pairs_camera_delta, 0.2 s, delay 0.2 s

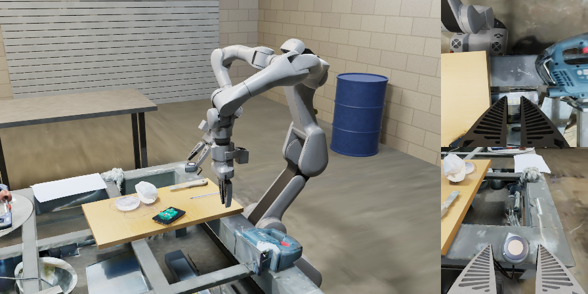R -135 71 2114, -60 80 -5, -47 -30 83, 87. L 20 207 1556, 5 93 36, 40 31 -86, 25. Camera 823, 0 -94 -34

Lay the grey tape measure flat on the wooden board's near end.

R: position x=-11 y=+25 z=+3 rotation rx=+0.1 ry=+0.5 rz=-0.5 grip=-1 | L: position x=+0 y=+0 z=+0 rotation rx=-0.1 ry=+0.0 rz=+0.0 grip=+2
